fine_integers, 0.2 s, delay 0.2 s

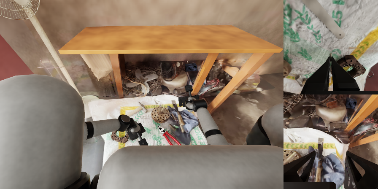R 598 -277 151, 75 -11 -66, 1 -98 18, 89. L 361 93 54, 1 -1 -100, -49 87 -1, 4. Base. Camera 62 60 761, 70 -1 -72, -1 -100 0
59804,-27740,15080,27168,1269,12127,8902,36092,9270,5359,-7990,30328,-119,437,0,0,0

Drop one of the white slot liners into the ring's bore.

59803,-27740,15079,27168,1269,12127,8902,40804,17953,5306,-13600,28218,-61,0,0,0,3
